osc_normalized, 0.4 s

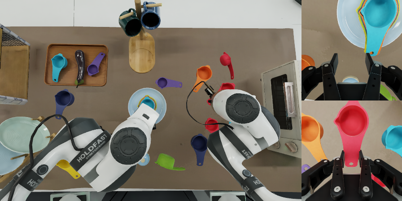R 544 -294 75, 19 -23 -95, -77 -64 0, 34. L 427 48 114, 5 3 -100, 16 -99 -3, 55. Camera 461 -5 753, 11 0 -99, 0 -100 0

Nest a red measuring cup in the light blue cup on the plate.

[-0.093, 0.317, 0.106, 0.017, 0.030, 0.263, 0.99, -0.199, 0.302, 0.007, -0.026, 0.128, 0.110, -0.25]
